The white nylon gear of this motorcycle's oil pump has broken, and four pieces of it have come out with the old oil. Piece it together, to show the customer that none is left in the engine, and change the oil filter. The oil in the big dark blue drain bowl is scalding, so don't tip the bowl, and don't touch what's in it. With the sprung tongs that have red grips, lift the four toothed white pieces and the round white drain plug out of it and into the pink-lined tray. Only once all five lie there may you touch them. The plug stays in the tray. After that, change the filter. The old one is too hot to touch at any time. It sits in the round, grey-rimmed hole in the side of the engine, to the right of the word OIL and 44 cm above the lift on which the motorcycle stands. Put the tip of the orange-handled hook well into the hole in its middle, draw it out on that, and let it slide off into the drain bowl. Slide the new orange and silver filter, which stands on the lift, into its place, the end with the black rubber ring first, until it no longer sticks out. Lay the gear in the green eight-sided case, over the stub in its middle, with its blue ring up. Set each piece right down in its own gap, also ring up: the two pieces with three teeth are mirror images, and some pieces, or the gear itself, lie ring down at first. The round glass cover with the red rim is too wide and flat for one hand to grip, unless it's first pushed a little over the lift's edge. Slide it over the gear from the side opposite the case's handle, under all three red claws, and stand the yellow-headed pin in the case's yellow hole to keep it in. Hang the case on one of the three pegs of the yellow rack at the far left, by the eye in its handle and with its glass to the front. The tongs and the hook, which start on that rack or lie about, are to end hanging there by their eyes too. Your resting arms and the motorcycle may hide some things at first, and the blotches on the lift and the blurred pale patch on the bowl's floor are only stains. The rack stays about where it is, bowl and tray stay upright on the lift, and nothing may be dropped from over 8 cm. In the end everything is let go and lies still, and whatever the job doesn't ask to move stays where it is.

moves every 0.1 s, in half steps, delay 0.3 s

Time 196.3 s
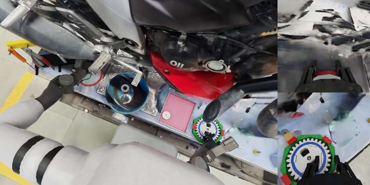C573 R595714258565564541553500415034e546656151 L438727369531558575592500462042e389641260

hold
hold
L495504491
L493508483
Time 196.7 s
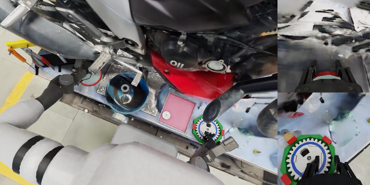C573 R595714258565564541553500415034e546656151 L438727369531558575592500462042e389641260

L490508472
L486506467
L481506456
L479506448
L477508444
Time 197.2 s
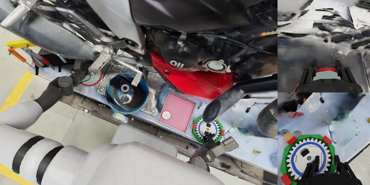C573 R595714258565564541553500415034e546656151 L437727366531558576592500462042e387639258

L479508444
L477508444
L477508444
L480508454
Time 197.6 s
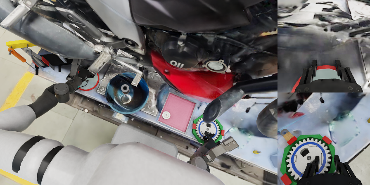C573 R595714258565564541553500415034e546656151 L433727357531557576592500462042e383634255

L484508461
L491506476
L496506485
L498506492
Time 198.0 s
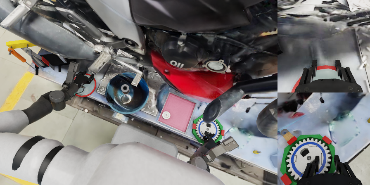C573 R595714258565564541553500415034e546656151 L429727349531557576592500462042e380629253

L498506494
L498506494
L498506494
L498506494
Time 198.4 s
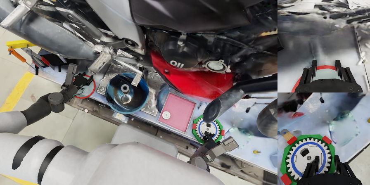C573 R595714258565564541553500415034e546656151 L429727348531558576592500462042e380626253

L498506494
L499488498
L501470502
L497456488501494483500
L493452475506488465500
L480470452506484457500
L474478447504482451500
L469484444504480451500
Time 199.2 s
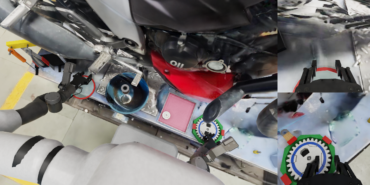C573 R595714258565564541553500415034e546656151 L428720345535554577593489466042e378622251

L468482447507480452500
L467484445506480450494
L465484444506480450494
L465488437506482450493
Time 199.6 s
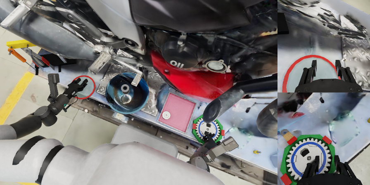C573 R595714258565564541553500415034e546656151 L424716333541537583587456476042e379624239

L466492433504484449500
L467502439502484449500
L472508448500484450500
L482522466497484449495
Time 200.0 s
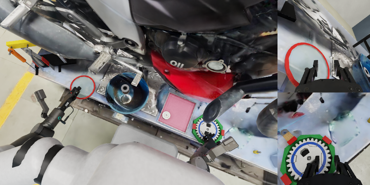C573 R595714258565564541553500415034e546656151 L419714320542519589566426484034e383631224

L489534478496482449495
L500542492494482452495
L506548498494484450500
L506542505494486458500e554560499
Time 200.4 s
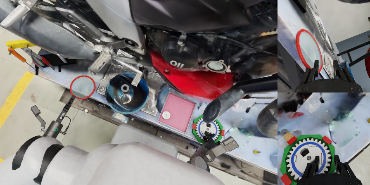C573 R595714258565564541553500415034e546656151 L415717311536506593535407492030e391640217

L504536505495488468500e549548498
L497520505498490480500
L495510506501494489500
L497504505
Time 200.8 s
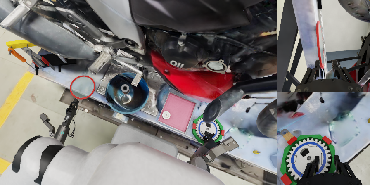C573 R595714258565564541553500415034e546656151 L417726310529502596505400500028e400650216

L499500504
L499498504
L499498502
L499498502
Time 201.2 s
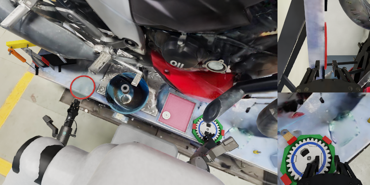C573 R595714258565564541553500415034e546656151 L416728310527500596500400500028e403654216

L499498502
L497498503
L497498503
hold
L499498502
L499498502
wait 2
L503498518500500500493
L510500533500500500493
L511498538502500499494
L510496533
L503498518500500500479
L502500506500500500480
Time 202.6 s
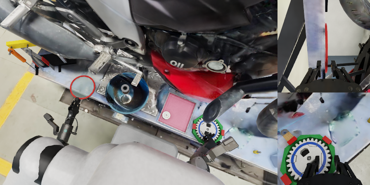C573 R595714258565564541553500415034e546656151 L417728314526500597500400500022e403654218

L501500502500500500490e507502494
hold
hold
hold
